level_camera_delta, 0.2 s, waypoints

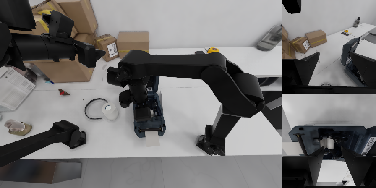R 8 409 224, 16 99 2, -8 -1 100, 46. L -174 193 344, 53 43 73, 81 -2 -58, 86. Camera 532, -1 81 58, 100 1 0

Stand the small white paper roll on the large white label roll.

R503505500500500499500 L500500500500500500499
